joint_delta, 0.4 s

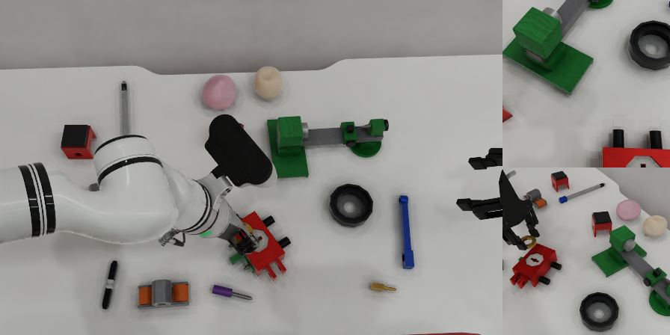R joints 34 50 -161 -72 -9 -42 71, 359 -273 190, 31 60 -74, 89 -45 0, 60. L joints -59 -94 152 80 118 47 -196, 346 38 85, 18 -29 -94, -84 -54 1, 36. Camera 95 37 796, 45 -2 -90, -5 -100 0

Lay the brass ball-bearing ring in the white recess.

R500500500500500500500501 L478465500472509503494495
